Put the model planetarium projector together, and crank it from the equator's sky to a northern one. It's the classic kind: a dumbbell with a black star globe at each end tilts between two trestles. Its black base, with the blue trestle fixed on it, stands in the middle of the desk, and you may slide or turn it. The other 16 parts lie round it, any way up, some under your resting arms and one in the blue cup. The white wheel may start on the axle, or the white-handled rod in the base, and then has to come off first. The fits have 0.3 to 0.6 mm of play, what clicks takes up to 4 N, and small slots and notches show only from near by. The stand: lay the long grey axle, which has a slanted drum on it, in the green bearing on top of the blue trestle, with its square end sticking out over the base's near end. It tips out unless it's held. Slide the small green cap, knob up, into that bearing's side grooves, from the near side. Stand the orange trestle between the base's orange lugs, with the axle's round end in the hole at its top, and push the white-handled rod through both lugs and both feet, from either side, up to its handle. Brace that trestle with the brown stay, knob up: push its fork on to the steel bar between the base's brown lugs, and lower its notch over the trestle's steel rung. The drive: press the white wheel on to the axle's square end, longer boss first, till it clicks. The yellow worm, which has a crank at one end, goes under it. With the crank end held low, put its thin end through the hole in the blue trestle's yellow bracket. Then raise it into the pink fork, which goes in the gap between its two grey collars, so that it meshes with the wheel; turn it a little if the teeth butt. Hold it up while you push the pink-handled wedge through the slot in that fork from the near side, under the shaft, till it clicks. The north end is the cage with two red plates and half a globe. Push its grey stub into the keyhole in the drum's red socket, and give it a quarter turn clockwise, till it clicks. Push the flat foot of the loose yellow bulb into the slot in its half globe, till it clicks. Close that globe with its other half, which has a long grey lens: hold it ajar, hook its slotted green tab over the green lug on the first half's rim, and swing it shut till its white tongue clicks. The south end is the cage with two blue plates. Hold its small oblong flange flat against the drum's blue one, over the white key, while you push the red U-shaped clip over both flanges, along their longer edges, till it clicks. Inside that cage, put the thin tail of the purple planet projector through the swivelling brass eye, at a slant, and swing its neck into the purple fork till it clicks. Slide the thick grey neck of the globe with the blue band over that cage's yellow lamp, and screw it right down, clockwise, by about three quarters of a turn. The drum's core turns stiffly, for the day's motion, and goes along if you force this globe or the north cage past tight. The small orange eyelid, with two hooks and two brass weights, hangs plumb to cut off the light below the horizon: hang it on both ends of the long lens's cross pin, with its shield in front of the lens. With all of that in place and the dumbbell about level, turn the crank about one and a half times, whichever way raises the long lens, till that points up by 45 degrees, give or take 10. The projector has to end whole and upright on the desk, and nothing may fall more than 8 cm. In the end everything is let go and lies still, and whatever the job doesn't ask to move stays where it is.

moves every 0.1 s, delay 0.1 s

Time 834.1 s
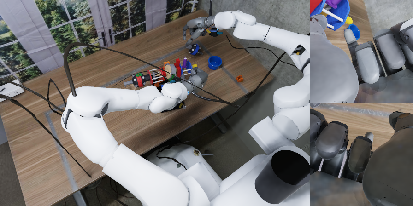C561 R541715463474595483512485402033e644658385 L538713408476535591596497527032e452630317

R515515505497507504500e506519491
R517514504497507504500e508518489
R521513505497508504500e509517488
R524513505497509504500e510516487
